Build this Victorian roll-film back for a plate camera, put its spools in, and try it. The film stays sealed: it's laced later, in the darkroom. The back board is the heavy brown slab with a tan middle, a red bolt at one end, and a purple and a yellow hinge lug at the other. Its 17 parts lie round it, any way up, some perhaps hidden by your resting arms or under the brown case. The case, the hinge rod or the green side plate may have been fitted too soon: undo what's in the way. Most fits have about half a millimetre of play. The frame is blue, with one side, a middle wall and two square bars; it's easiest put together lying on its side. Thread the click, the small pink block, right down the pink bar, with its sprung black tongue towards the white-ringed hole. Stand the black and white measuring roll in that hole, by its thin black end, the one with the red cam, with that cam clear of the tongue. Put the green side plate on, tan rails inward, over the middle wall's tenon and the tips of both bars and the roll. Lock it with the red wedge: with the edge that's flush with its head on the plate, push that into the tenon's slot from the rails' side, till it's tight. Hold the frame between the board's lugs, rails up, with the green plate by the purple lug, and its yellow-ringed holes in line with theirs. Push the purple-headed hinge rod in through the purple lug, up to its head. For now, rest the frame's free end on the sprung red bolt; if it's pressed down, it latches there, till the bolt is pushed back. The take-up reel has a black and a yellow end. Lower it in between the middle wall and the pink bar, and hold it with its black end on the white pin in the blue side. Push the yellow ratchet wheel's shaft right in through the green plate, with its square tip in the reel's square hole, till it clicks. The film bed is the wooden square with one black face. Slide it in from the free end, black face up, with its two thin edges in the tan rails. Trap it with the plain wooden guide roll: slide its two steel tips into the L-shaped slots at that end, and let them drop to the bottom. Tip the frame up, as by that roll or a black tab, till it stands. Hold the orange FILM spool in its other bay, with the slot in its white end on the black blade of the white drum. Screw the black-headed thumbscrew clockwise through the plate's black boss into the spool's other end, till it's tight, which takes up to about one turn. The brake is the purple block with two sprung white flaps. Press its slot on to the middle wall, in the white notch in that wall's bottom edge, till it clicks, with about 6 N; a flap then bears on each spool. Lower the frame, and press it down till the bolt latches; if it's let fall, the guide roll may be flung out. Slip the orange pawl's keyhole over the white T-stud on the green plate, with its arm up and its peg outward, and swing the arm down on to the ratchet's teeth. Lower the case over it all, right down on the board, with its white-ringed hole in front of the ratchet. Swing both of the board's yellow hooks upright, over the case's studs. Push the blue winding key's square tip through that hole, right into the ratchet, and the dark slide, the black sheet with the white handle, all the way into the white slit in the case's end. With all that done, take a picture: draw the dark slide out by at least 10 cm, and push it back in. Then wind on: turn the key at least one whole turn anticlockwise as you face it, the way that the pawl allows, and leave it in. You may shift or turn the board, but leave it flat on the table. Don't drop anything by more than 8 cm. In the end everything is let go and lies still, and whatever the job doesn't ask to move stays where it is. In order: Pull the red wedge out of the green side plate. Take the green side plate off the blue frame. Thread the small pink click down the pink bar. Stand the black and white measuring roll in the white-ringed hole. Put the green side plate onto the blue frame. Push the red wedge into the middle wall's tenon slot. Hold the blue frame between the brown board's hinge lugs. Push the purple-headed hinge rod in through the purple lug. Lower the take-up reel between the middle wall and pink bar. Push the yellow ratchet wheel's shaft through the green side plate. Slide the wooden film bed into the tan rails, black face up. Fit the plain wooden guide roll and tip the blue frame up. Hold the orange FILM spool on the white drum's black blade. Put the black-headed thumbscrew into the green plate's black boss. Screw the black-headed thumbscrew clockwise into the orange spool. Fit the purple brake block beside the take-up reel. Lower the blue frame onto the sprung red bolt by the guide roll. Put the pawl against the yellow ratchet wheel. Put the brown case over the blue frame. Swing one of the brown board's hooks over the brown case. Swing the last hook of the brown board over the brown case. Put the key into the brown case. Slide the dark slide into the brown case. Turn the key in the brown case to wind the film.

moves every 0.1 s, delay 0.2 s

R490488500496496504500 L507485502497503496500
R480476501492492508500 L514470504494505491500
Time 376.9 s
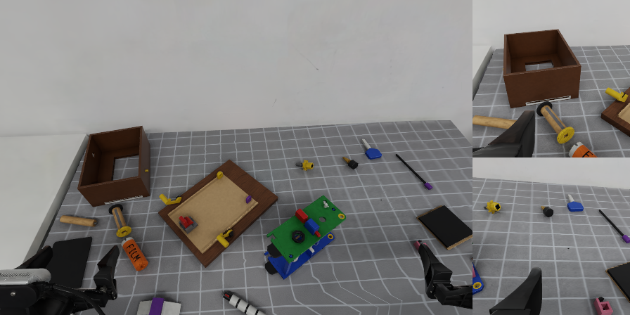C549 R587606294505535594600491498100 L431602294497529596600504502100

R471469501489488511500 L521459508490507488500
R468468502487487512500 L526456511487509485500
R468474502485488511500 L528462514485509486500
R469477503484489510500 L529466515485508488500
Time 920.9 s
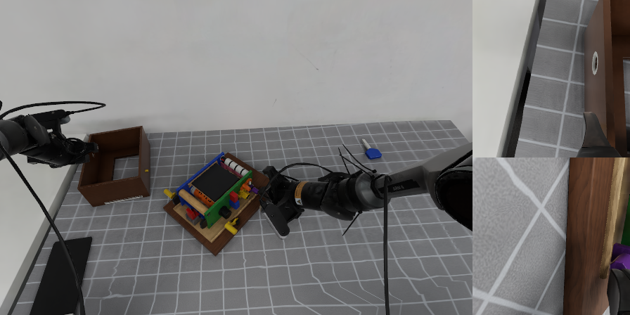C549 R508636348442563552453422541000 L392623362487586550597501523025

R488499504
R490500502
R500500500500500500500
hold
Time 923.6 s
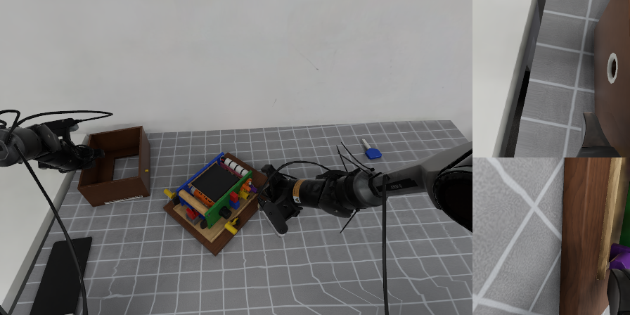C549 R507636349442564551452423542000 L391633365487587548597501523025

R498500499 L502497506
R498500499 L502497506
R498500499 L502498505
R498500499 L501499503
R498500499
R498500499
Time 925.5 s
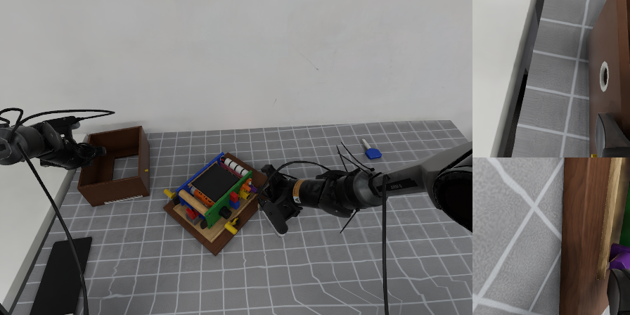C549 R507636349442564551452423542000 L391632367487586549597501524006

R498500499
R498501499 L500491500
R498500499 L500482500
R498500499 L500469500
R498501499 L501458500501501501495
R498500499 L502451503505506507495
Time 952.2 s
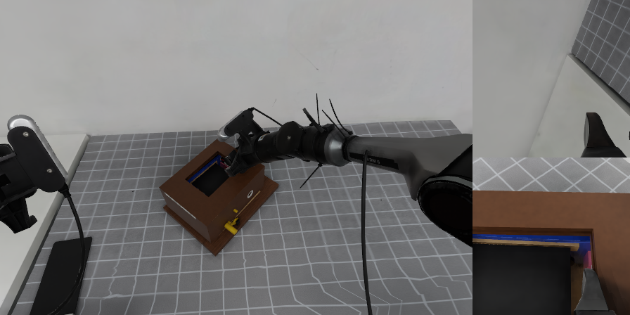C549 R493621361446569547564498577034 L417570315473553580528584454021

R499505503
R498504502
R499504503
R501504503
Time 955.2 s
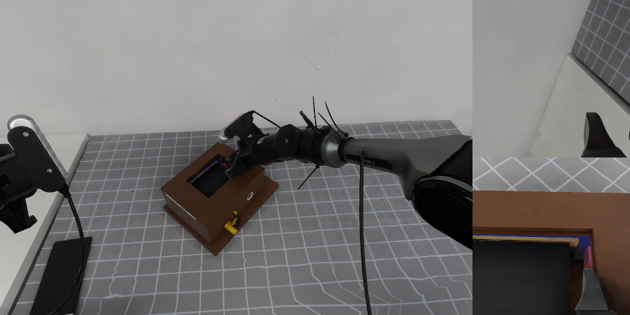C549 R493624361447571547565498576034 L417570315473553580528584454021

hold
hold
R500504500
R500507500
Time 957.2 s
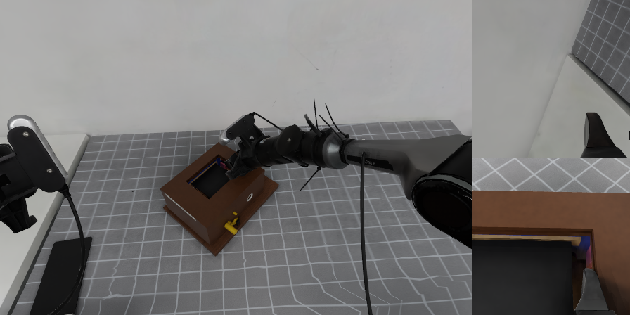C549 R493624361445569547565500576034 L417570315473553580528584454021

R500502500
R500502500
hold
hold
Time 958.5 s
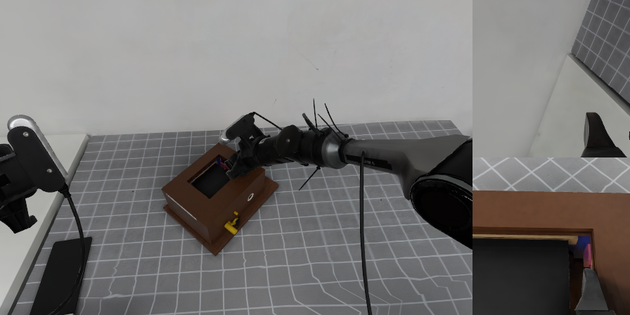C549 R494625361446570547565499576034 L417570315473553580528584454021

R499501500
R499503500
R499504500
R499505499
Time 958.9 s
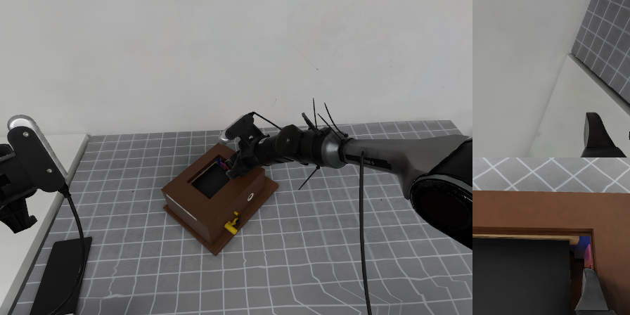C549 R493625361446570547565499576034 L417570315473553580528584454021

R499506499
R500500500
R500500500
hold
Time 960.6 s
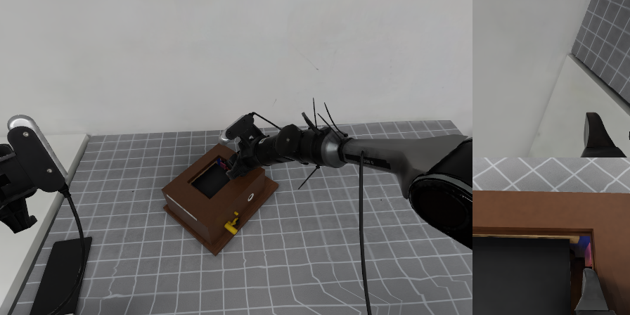C549 R493625361446571546565500576034 L417570315473553580528584454021

R501503498
R501503497
R500503497
R499502497
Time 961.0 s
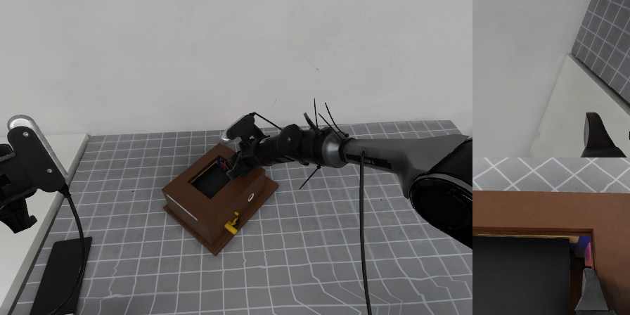C549 R494625361446570546565500576034 L417570315473553580528584454021

R498502498
R497501498
R497501500
R497501502
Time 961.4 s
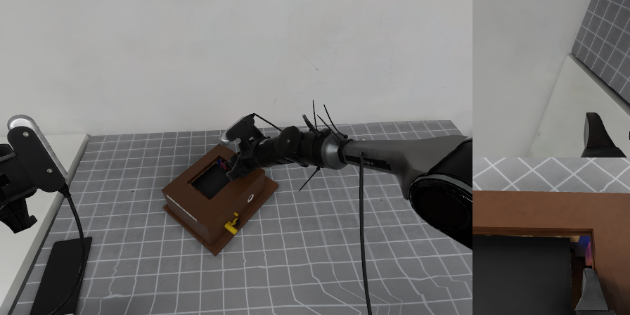C549 R494626361446570547565500576034 L417570315473553580528584454021

R498501503
R498501504
R500501503
R501501501
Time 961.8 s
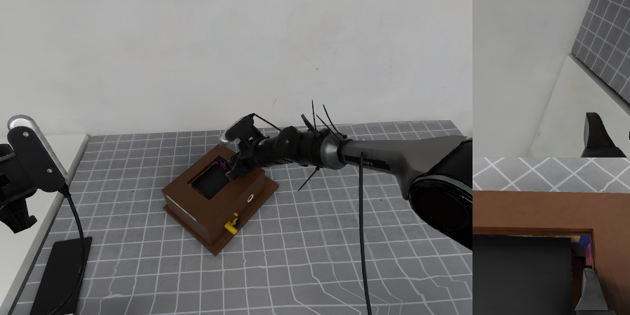C549 R493626361447571546565499576034 L417570315473553580528584454021

hold
hold
hold
hold
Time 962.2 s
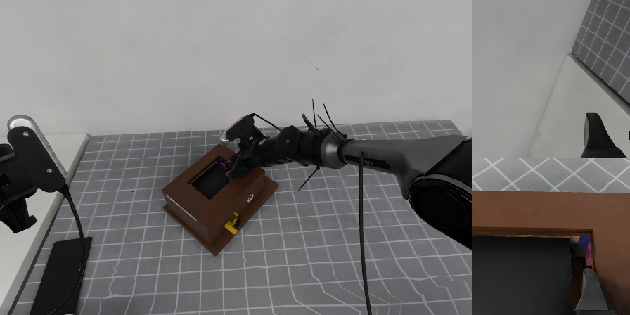C549 R494626361446571546565500576034 L417570315473553580528584454021

R498501502
R497501504
R496501505
R495500506
R498501507
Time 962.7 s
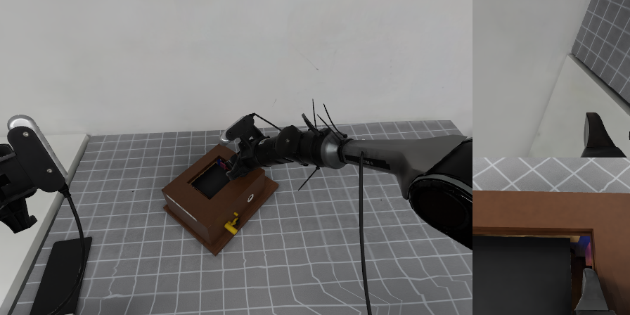C549 R494626361447571546565500576034 L417570315473553580528584454021

R501501508
R503501507
R504502505
R504502502503500500490
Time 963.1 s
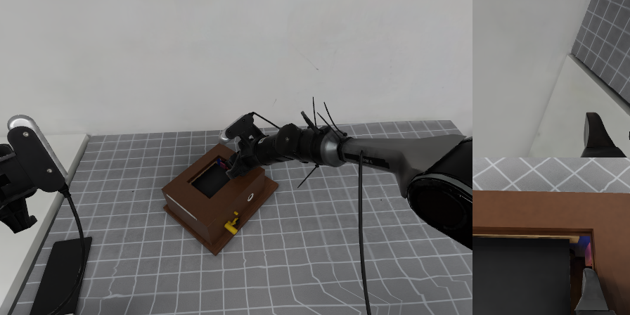C549 R493626361446571545565501576034 L417570315473553580528584454021

R504502499503500500490
R503502497503500499490
R502502496
R500502495
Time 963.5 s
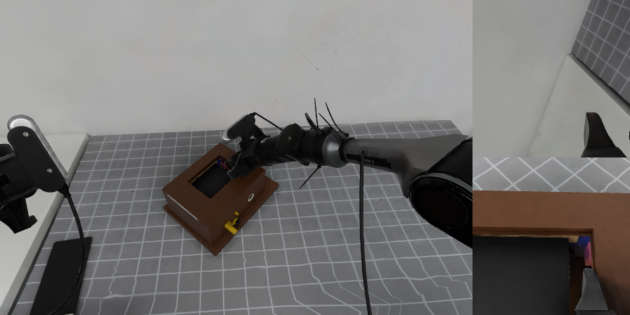C549 R494626361445570545565501576034 L417570315473553580528584454021

R498501495
R496501496
R495501498
R495501501
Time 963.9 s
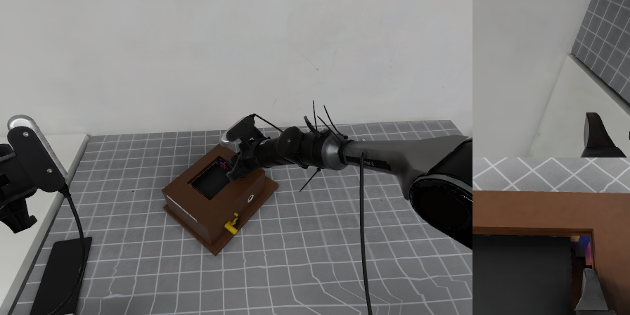C549 R494626361446570547565499576034 L417570315473553580528584454021

R495500503
R496500505
R497500507
R499501504
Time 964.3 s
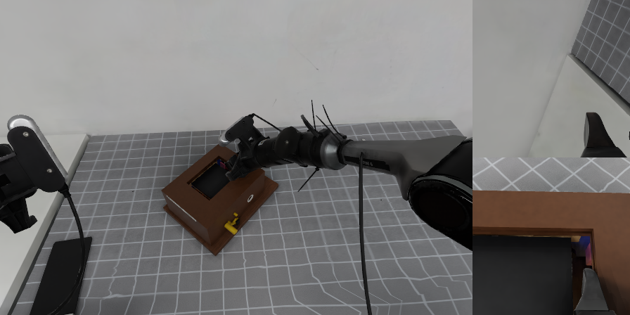C549 R493626361447571547565499576034 L417570315473553580528584454021

R501501502
R501501502
R501501502
R500501502
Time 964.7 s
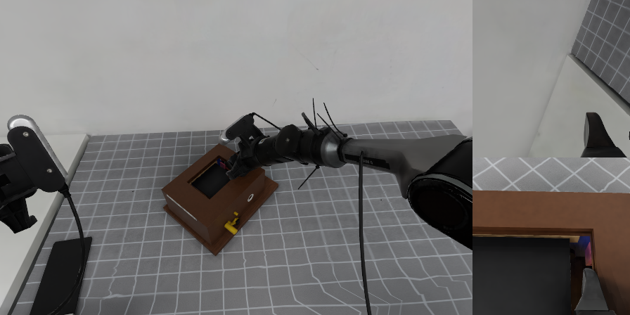C549 R493626361446571546565501576034 L417570315473553580528584454021

R500501502
R500501502
hold
R500501502
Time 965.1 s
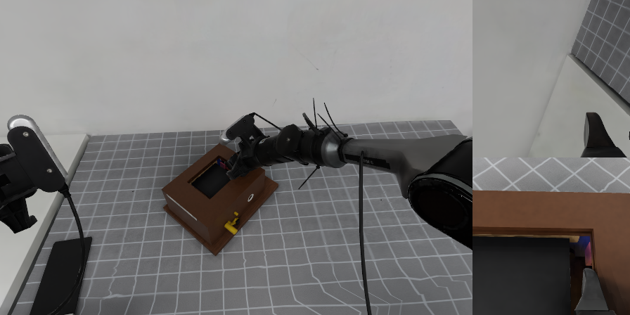C549 R494626361446571545565501576034 L417570315473553580528584454021

hold
R500501502
R500498501501500500490
R500495501
R500496501
R500496501
R500496501
R500496501
R500496501
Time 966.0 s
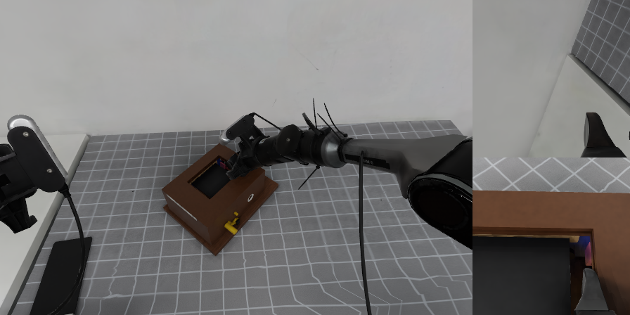C549 R494626361446571546565501576034 L417570315473553580528584454021

R500496501
R500497501
R500497501
R500497500
R500497500
R500497500
R500497501
R500497500
R500497500
hold
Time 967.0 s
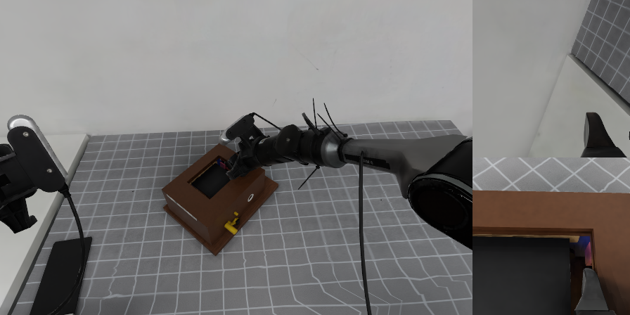C549 R494625361446571546565500576034 L417570315473553580528584454021

hold
R500503499
R500503500
R500503500
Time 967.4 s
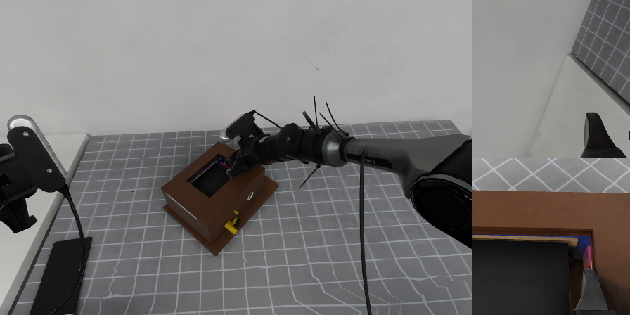C549 R493624361446570546565499576034 L417570315473553580528584454021

R500503500
R500503499
R500502499
R500502500
R500502500
R500502499
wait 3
R500502500
R499503499
R499503499
R499503500
R500500500
hold
hold
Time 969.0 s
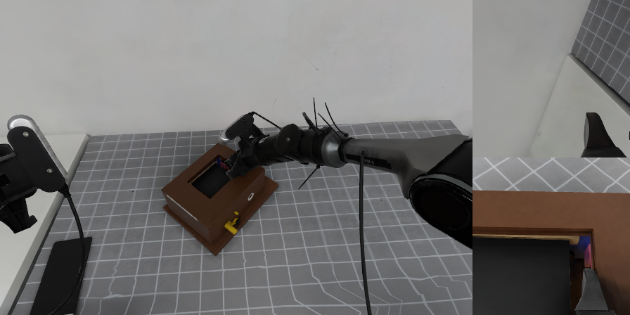C549 R493625361446570546564499577034 L417570315473553580528584454021

hold
R500499500
R500498500
hold
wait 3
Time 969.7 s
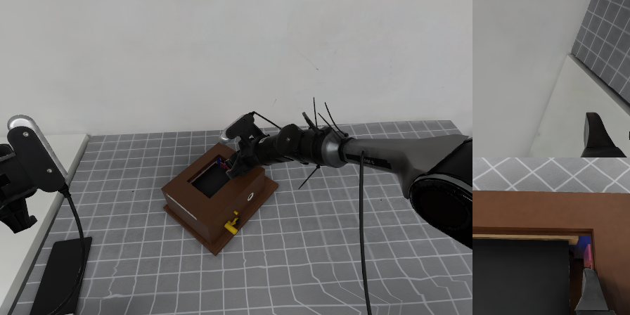C549 R493625361446570546565500576034 L417570315473553580528584454021

hold
hold
R501498498501500499490
R501498498
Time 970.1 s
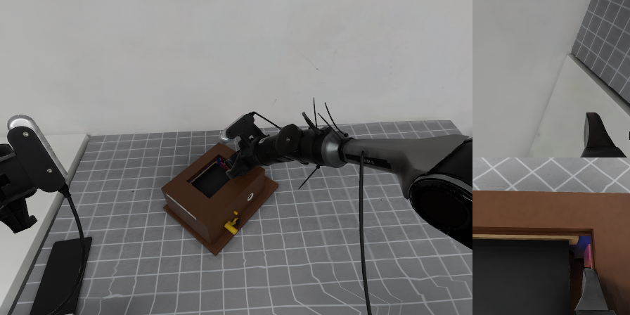C549 R493625361446571546565500576034 L417570315473553580528584454021

R501498499
hold
hold
R501498500
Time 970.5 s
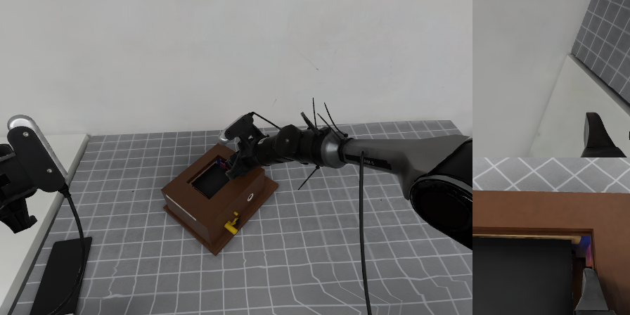C549 R493625361447571546565499576034 L417570315473553580528584454021

R501498500
hold
hold
R501501500
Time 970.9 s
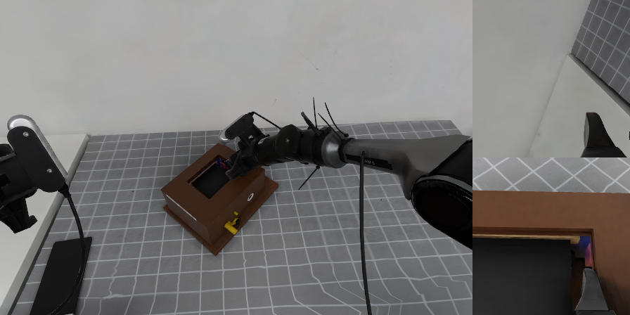C549 R493624361447571547565499576034 L417570315473553580528584454021

R501503501
R501503501
R500504500
R500505500
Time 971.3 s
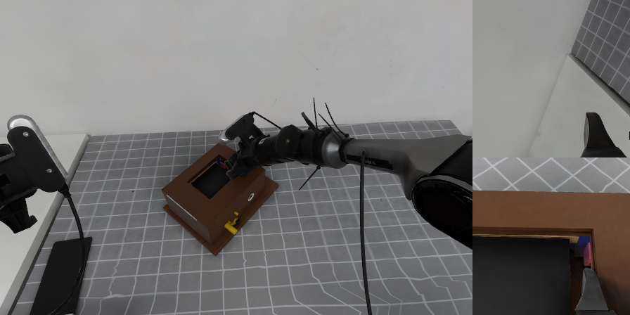C549 R494624361447571547565498576034 L417570315473553580528584454021

R500506500
R500506500
R500507500
R500508500
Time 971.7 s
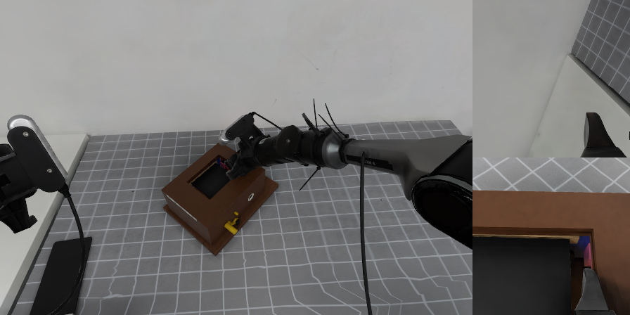C549 R494624361447570547565498576034 L417570315473553580528584454021

R500509500
R500510500
R500510500
R500510501
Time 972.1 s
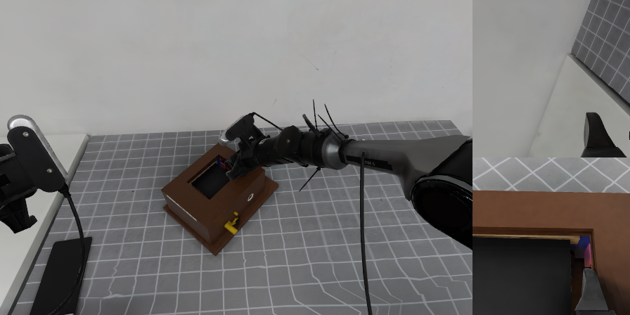C549 R493625361446570547565499576034 L417570315473553580528584454021

R500500500500500500490
hold
hold
hold
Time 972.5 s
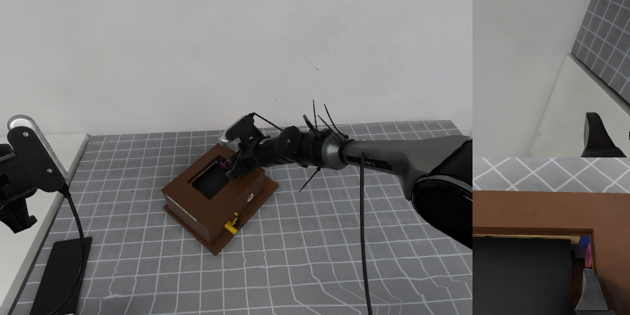C549 R493625361446570547565499576034 L417570315473553580528584454021

R499504501
R498505503499500500490
R497505503
R496505504
R498504505
R501504506
R502504505
R502504503
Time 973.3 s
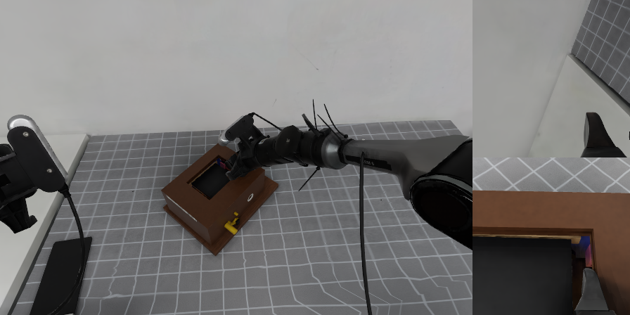C549 R493625361446570547565499576034 L417570315473553580528584454021

R503504502
R503505500
R502505498
R501505497
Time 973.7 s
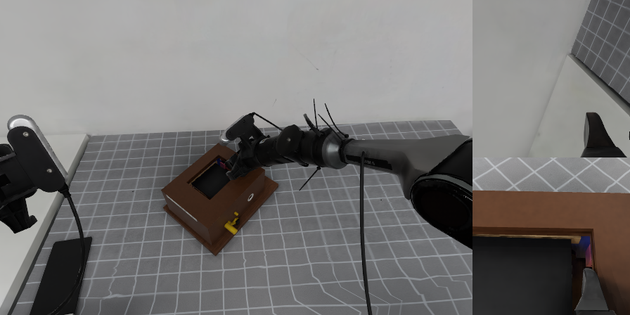C549 R493625361446570546564499576034 L417570315473553580528584454021

R499504496
R497503496
R496503497
R496502499
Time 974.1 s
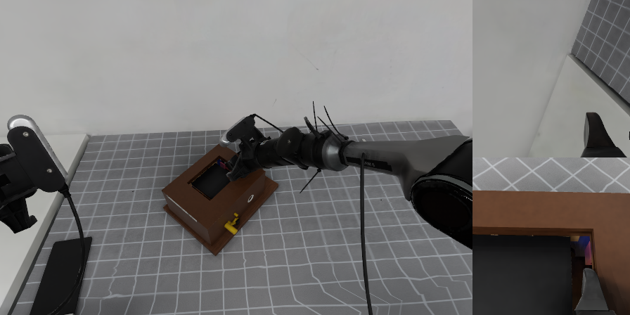C549 R494626361446570548565499576034 L417570315473553580528584454021

R496502500
R495502502
R496502504
R497502505
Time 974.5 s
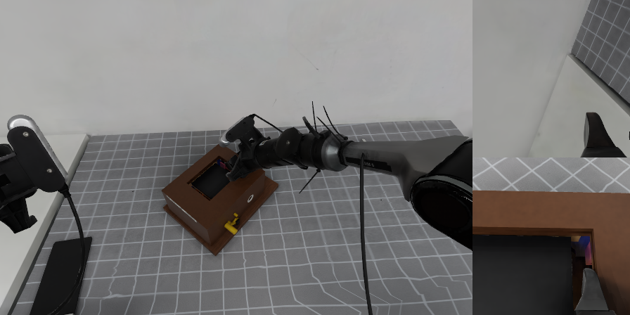C549 R494625361447570548565499576034 L417570315473553580528584454021

R499502503
R501501501
hold
hold
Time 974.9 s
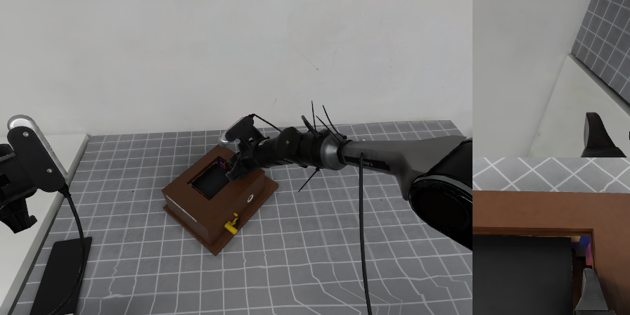C549 R493626361447570547565499576034 L417570315473553580528584454021

hold
hold
hold
hold
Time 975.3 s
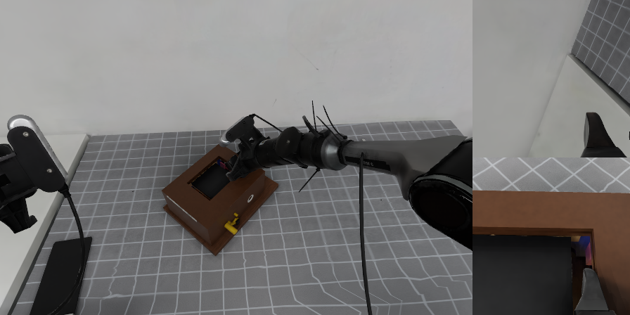C549 R493626361446570547565499576034 L417570315473553580528584454021

hold
hold
R499503500
R500504500
R500505500
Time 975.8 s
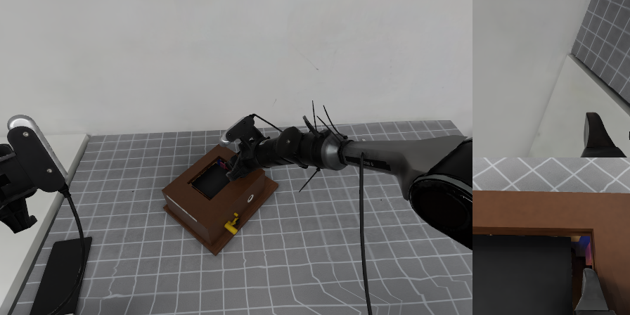C549 R494626361446570547565499576034 L417570315473553580528584454021

R500506501
R499507501
R500500500
hold
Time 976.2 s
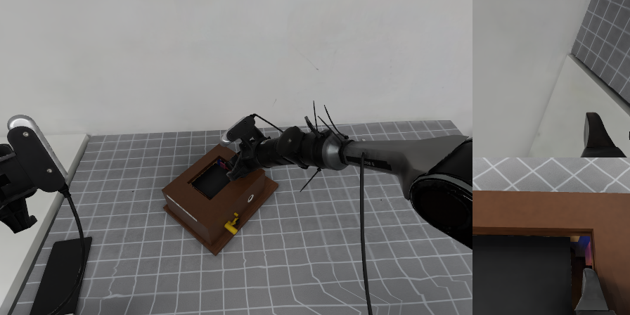C549 R494626361446570547565500576034 L417570315473553580528584454021

hold
hold
hold
hold
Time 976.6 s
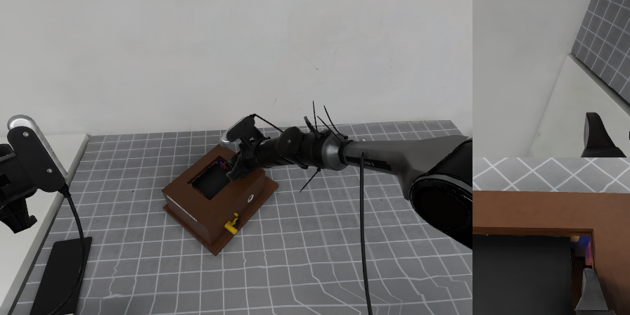C549 R494626361446570547565500576034 L417570315473553580528584454021

R499502500
R499503501
R499504501
R499506501
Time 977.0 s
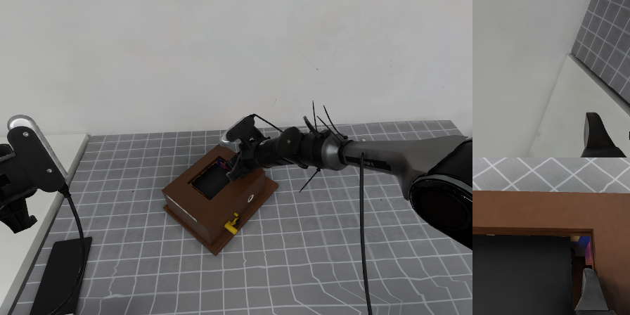C549 R494626361446570547565499576034 L417570315473553580528584454021

R499507501
R499508501
R500500500
hold
hold
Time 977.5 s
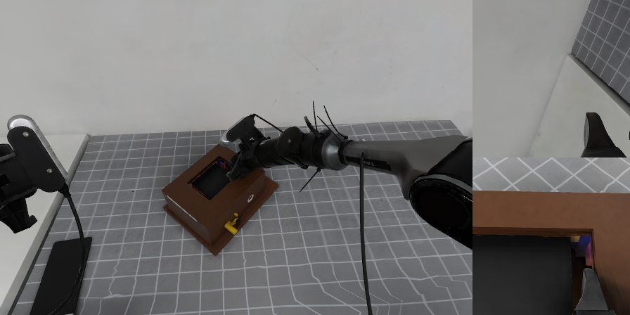C549 R494626361446570547565500576034 L417570315473553580528584454021

hold
hold
hold
R500501500500500500514
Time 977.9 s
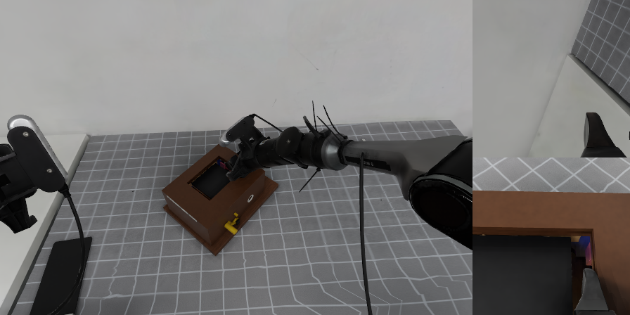C549 R493626361446570547565499576034 L417570315473553580528584454021

R500501500500500500514
R500501500500500500512
R501504498
R502506497
R502506497
